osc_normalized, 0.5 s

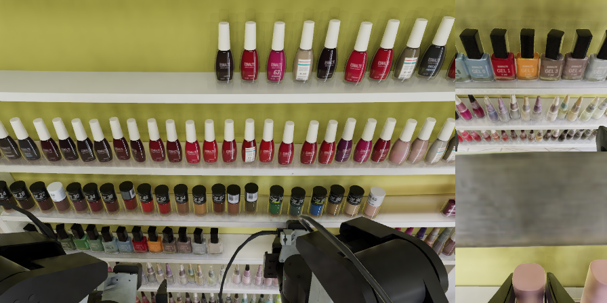R 485 -124 -81, 99 3 -16, 3 -100 -2, 21. L 357 170 -70, 93 0 -37, 0 -100 0, 97. Camera 66 -16 503, 77 3 -63, 2 -100 -1

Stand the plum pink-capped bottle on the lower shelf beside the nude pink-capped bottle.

[-0.294, -0.058, 0.284, 0.010, 0.012, -0.022, 0.36, 0.000, 0.000, 0.000, 0.000, 0.000, 0.000, -0.99]
